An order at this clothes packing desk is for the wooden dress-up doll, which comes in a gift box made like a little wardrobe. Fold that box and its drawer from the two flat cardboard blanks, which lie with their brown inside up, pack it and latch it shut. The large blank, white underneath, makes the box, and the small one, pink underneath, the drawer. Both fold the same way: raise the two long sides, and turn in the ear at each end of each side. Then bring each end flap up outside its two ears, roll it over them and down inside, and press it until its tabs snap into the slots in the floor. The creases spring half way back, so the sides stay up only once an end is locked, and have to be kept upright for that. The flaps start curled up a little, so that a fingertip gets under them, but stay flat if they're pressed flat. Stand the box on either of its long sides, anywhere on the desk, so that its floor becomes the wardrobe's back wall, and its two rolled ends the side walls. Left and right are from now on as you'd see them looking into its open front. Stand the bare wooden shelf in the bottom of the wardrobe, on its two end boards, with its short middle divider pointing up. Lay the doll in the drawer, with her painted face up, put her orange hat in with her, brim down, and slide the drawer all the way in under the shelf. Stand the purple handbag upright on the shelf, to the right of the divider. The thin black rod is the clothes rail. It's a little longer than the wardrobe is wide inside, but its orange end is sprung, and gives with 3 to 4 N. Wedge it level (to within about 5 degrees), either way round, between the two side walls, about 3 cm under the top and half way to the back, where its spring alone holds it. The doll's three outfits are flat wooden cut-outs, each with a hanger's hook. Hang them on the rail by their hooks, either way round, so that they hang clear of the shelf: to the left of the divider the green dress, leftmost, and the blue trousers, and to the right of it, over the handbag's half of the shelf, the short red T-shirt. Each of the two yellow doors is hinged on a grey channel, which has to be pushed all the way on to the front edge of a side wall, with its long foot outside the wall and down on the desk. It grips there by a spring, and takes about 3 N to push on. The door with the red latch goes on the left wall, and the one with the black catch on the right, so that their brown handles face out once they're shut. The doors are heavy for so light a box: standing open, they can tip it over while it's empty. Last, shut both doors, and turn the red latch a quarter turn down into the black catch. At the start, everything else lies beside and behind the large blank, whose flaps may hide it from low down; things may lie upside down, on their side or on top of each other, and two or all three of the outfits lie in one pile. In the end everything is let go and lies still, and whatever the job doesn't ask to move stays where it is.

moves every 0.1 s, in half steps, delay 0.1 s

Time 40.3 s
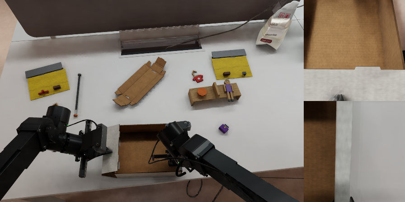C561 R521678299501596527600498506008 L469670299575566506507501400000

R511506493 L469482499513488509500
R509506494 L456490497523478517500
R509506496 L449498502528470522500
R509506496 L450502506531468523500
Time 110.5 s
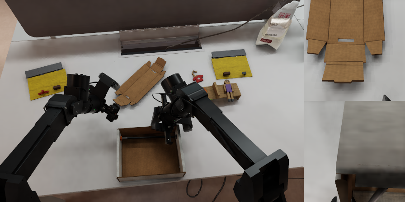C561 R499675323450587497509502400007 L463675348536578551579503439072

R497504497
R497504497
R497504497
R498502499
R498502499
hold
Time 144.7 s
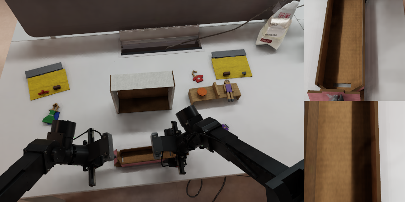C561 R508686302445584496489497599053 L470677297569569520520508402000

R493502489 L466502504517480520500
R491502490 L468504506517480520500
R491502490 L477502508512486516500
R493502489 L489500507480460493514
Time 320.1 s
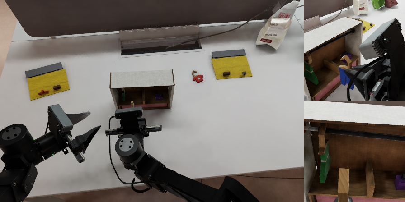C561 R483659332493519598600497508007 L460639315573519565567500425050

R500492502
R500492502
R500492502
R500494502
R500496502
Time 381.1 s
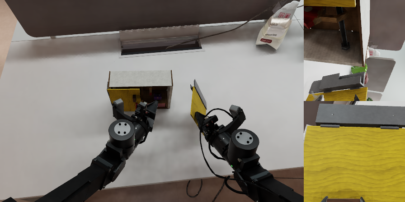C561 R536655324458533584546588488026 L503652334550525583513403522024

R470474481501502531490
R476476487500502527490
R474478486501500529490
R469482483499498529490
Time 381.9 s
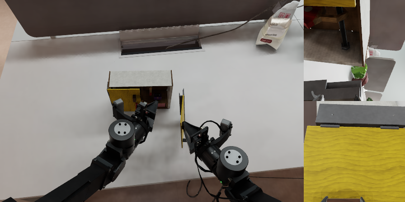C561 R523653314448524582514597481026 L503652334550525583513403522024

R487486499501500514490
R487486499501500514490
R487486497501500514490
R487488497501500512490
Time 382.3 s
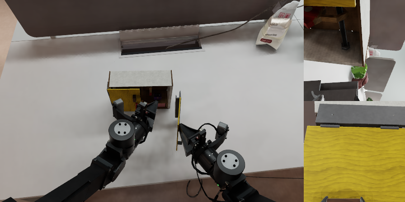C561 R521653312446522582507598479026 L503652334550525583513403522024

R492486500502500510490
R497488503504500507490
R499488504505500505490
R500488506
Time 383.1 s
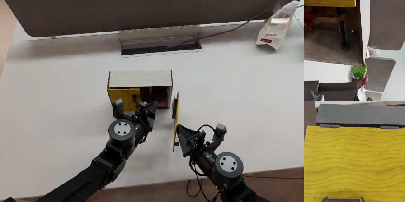C561 R519653312445519582503598479026 L503652334550525583513403522024

R499494502
hold
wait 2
R499504504 L505498511505490497500
R498508509500496500490 L512496522513478493500
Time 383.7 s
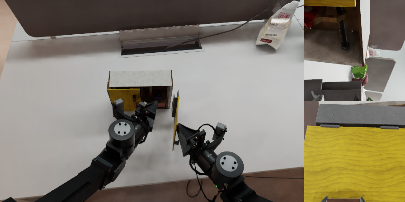C561 R519652312445518582502598480026 L503652334550525583513403522024

R499510513500494502490 L513492526518470491500
R497510511500494502490 L511488528520468491500
R498506507 L508482531520466491500
L508484531520466491500
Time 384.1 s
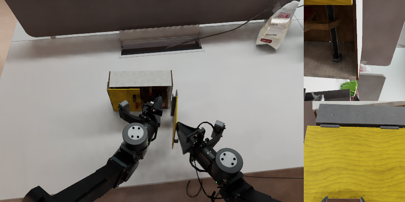C561 R519654314443518580502598480026 L506651340535514592506401513024

L508488531515476492500
L504492534511484495500
L503492536506492499500
L502496534
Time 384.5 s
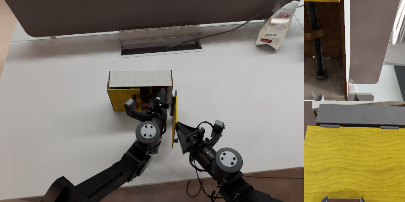C561 R519654314442517580502598480026 L508650346523505597500400505024

L502500533
L504504534
L505506519
L503504505
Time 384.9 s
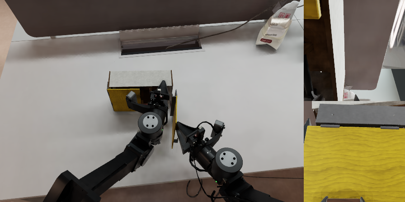C561 R519654314442517580502598480026 L508649353521504598500400504024

R500498506 L502502500500500502477
R499498513 L502502500500500502477
R499502515 L502502500500500502490
R499506515 L502506500
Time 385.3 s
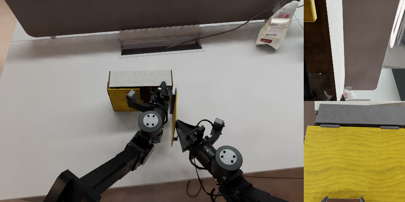C561 R519653316442516580501598481026 L508649353521504598500400504002

R496504509 L502504500
R492504502 L502504500
R489506499 L502504500
R487506497
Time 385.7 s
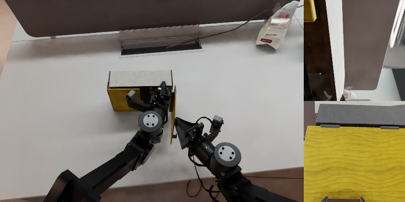C561 R518653318442516580501598481026 L508649353521504598500400504002

R492504500 L500504500
R498504500
R499508502504500499490
R500514506508500500490
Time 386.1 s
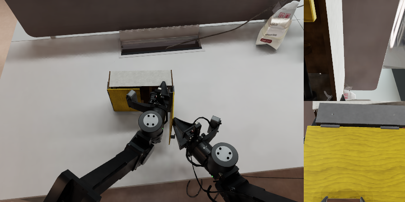C561 R517653318442517580501598481026 L508649353521504598500400504002

R500514508514500499490
R501510506514500499490
R501510506514500499490
R502514508514500499490
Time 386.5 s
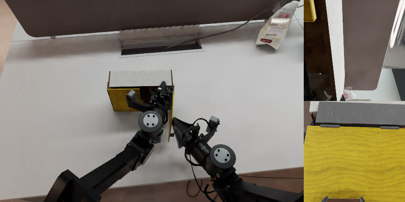C561 R516656319442511581501599488026 L508649353521504598500400504002

R502514508514500499490
R502514510514500499490
R503510514510500500490
R504508517
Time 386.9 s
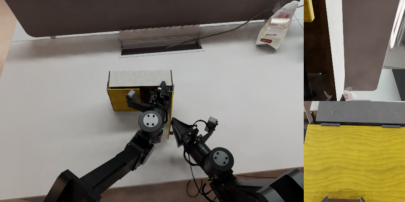C561 R516659321441503581501600497026 L508649354521504598501400504002

R505506521 L503502497
R506506523 L505502497
R508508523500506500490 L507502496
R513510526500508500490 L511504495
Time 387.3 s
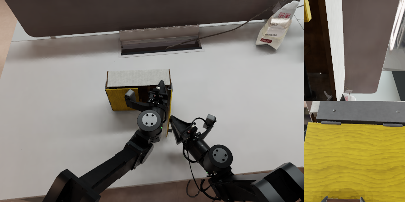C561 R515659323439501579501600500026 L506648354519503598501400503002

R515508525500510498490 L515502492
R514508523498508499490 L515502492
R514508523498508499490 L511502495
R512508522498506500490 L507502496
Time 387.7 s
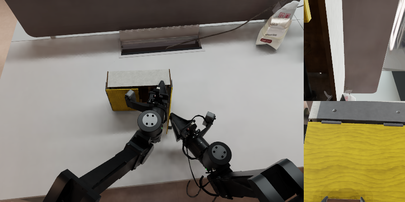C561 R515659325439500580501600501026 L507648354519503598501400503002

R513508519496508501490 L509502496
R516508517496510499490 L511502495
R519508518496512499490 L513502495
R517508518496512499490 L513502495
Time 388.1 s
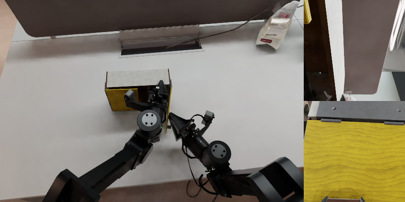C561 R514660326438499578502600502026 L506648354519503598500400503002

R519508518496512499490 L513502495
R519508518496512499490 L511502495
R519508518496512501490 L511502495
R518508516494512501490 L513502495
R519506518496512501490 L513502495
R519506518496512499490 L513502495
R519506518496512499490 L511502495
R518508516496512499490 L511502495
R518508516496512499490 L511502495
R519506518496512499490 L511502495
R519508518494512501490 L511502495
R516508517494512500490 L511502495
R518506516496512499490 L511502495
R515506511496508499490 L511502495
R514502505493506498490 L511502495
R512500499493504498490 L511502495500504500517
R509498496493502498490 L511502495500504500517
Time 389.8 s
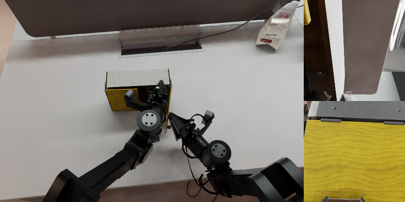C561 R514659326438501578502600501026 L507649354520504598501400504004

R507500494 L500498500500500500512
R498502492 L478488512503492497500
R496502493 L465490484503490497500
R496502493 L456490455503490497500
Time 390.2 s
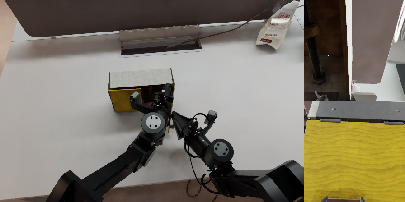C561 R516659326440502580502600499026 L511651351525506597502400506018

R496502493 L460488454503492497500
R496502493 L451470461507492494500
R497502495 L433464463509492494500
R497504497 L435468471509492494500
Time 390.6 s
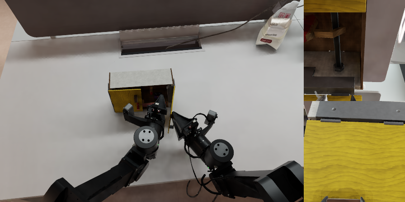C561 R516659326440503580503600499026 L505654341525509597504400508018

R497502497500498500535 L437472470509494494500
R497502497500498500535 L430474466507494494500
R497502497500498500528 L439472470507494496500
R498500499500498500509 L448480482505500503494
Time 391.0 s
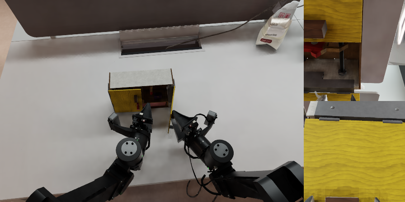C561 R516659326439503579503600498054 L495653334524509597503400508018

L453496485499506513494
L451504485494510518500
L449508486493512520500
L451512485493514520495
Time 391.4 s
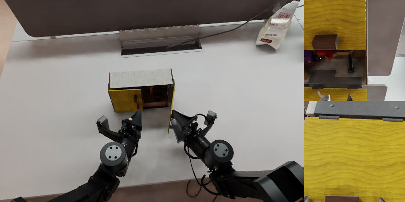C561 R516659325439503579503600498059 L489655329529514595510401511013

L453516485493514520495
L467504492510512549500
L482492500530512579500
L489484505544514596500
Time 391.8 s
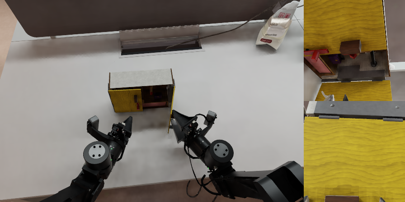C561 R516659325439503579503600498059 L482660326537525590528405515007

L487484507548514601500
R479500505500514500500 L487482507548514601500
R455500511500528500500 L486482510548512601500
R443504518498538500500 L486482510548512601500
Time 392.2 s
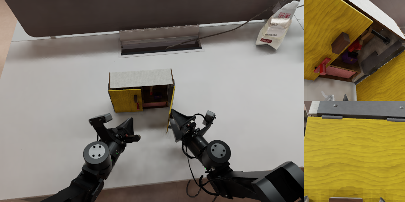C561 R513658326442502582502600499059 L482659325535525590582445484007

R453508526496542499500 L486480510548512601500
R464508538496542499500 L466496496528518571494
R467510543498542499500 L444512483504522542494
R475512549495542497500 L433524478489524523500
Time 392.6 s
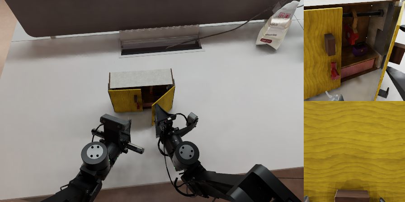C561 R503657330460501592501600499059 L482659325536525590593494464000

R478512551495542497500 L434530475486524518500
R492512533495528497500 L459518483492516510500
R499514527495522497500 L480500495501506504500
R500510533497524497500 L493488504
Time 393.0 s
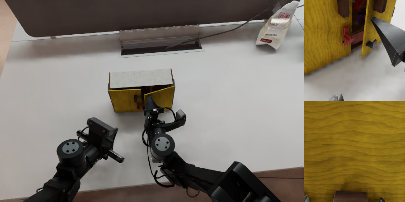C561 R497658339483501598500600499059 L471666319546538580587499450000

R498508535497526497500 L490484509507496502500
R499510531497524497500 L488484511507494502500
R502510518497514497500 L488484511506494500500
R504510507497506497500 L490486509506496500500
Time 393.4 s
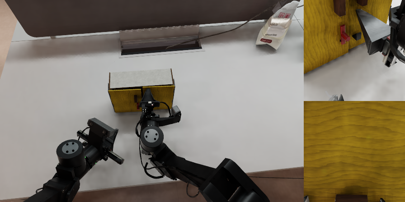C561 R496658345496501600500600499059 L471666319547538580586500449000

R508510473497504497500 L494488508
R513508443497504497500 L495492505
R508500442 L499496502
R532484461
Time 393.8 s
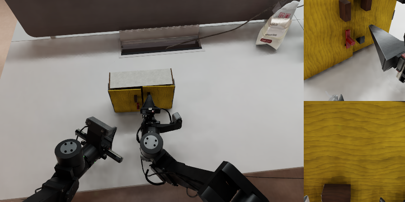C561 R497661339497504600502600496059 L470665320546536581587501451000

R564486474
R564490482
R560488483
R557490480
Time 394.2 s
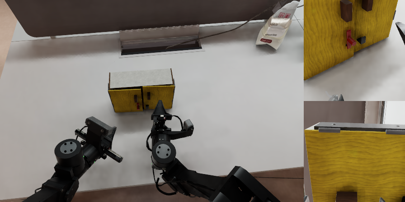C561 R506659333499503600501600497059 L470665320545536581587501451000

R556490484
R533492492
R525494494
R524496490
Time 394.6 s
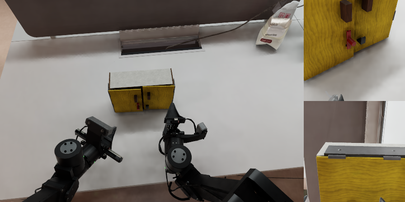C561 R515657330499503600501600497059 L470665320546536581587501451000

R529496491
R525496494
R519496495
R517496496
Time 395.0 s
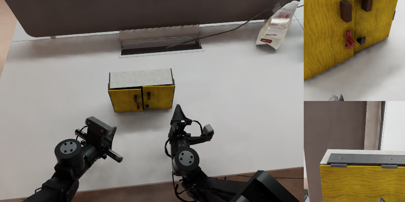C561 R520657329499503600501600497059 L470665320546536581587501451000

R517498496
R515498494
R515498494
R512498497
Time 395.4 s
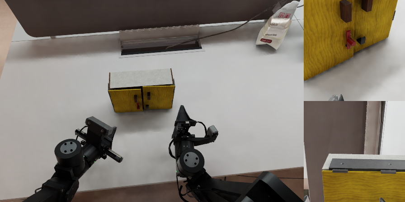C561 R522657328498503600501600497059 L470665320546536581587501451000

R506498500
hold
hold
hold
R519490485500500498514 L518508516496484501514
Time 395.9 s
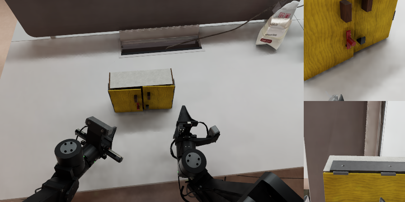C561 R523656328498503600501600497059 L470665320546536581587501451000

R534480473500500498514 L537516532494468501514
R544474469500500498522 L545528540492458500524
R543476467500500498515 L537534542490454500515
R524490480498500499508 L533532541490452500521
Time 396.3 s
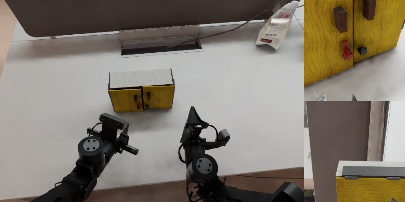C561 R530652323498502600501600498083 L478666326531537587594502466023

R507502494 L532532539490452500515
R500508500 L534536539490454500522
R500506500 L532536537490454502515
R500506500 L523534535490460502511
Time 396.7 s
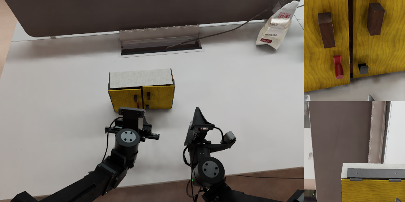C561 R532650321498502600501600498087 L486670334506540591600502492050

R502504500 L517530535490464502505
R502504500 L502524533492478502500
L492520527495488503500
L486516526497494503500
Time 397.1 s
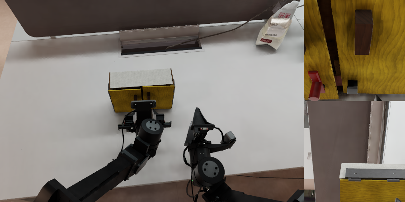C561 R532651321498503600501600497087 L490673341491542590600503509058

L486512528497496503500
L489512530
L493514529
L496516516
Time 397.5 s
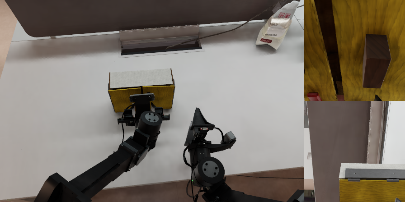C561 R532651321498503600501600497087 L489673347489542590599502511058

L495514503
L499514496
L504516493
L513516495
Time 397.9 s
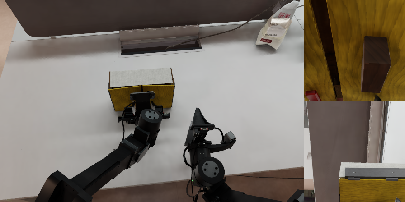C561 R532651321498503600501600497087 L489673348489543590599503511058

L519516495
L518514498
L516512498
L514514499
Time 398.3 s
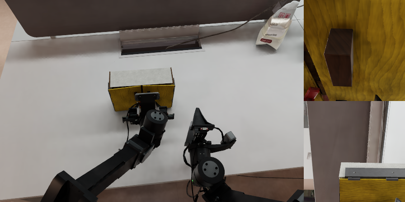C561 R532651321498503600501600497087 L493674348489543590599503510058

L514512499
L514514497
L514516497
L512522497
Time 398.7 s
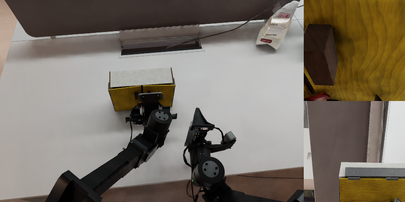C561 R532651321498503600501600497087 L495675349488543589599504511058

L503528497
L498524499
L498520499
L495520497
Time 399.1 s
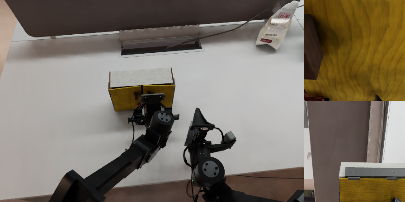C561 R532651321498503600501600497087 L497676349489542590599503511058

L495520497
L494500485
L495482472
L480474453496508501500
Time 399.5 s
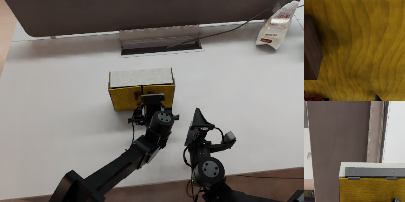C561 R532651321498503600501600497087 L497676347489543590599504510058

L467466442498514500500
L475468465502512500500
L475468467504514499500
L468472452502518500500
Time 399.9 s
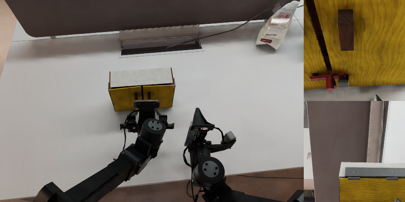C561 R532651321498503600501600497087 L493671338495545589600504503058

L475476465502514500500
L478472468504514499500
L476478463502516501500
L474478463500514502500
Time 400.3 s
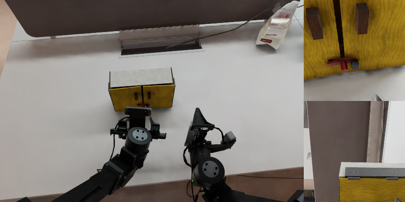C561 R532651321498503600501600497087 L488668330505545589600503493058

L485480481502508500500
L489486482502508500530
L487490481500508500530
L485488481500508500517
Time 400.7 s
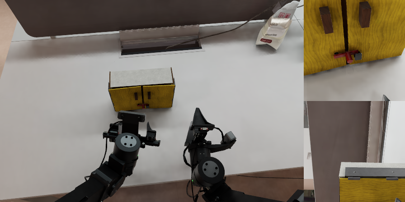C561 R532651321498503600501600497087 L485665326510545589599503487078

L488488484502506500500
L490492486502506501500
L491492488
L491490490500504500500
